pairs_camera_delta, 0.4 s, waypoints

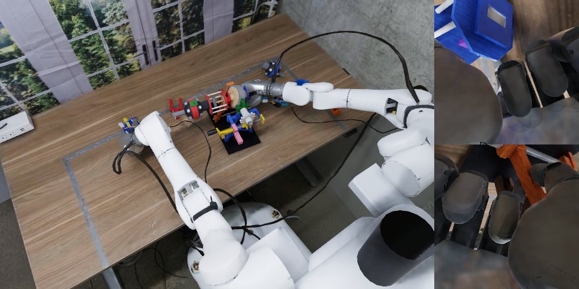R 79 -158 1273, -48 58 65, 36 81 -46, 10, tips -53 -144 231, -52 -162 232, -24 -130 145, -1 -129 144, 15 -131 138. L -327 -58 1236, 7 -38 92, -49 79 37, 78, tips -67 124 222, -69 217 221, -26 152 124, -7 162 127, 13 158 114. Camera 1093, 0 -50 -87

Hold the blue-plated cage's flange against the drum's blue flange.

R: position x=+6 y=-6 z=+5 rotation rx=+0.3 ry=+1.0 rz=+0.7 grip=-10 thumb thumb_x=+0 thumb_y=+0 thumb_z=+0 index index_x=+0 index_y=+0 index_z=+0 ring ring_x=+0 ring_y=+0 ring_z=+0 little little_x=+0 little_y=+0 little_z=+0 | L: position x=-1 y=-2 z=+7 rotation rx=-0.3 ry=-0.1 rz=+0.5 grip=-39 thumb thumb_x=+4 thumb_y=+11 thumb_z=+1 index index_x=+5 index_y=-11 index_z=+1
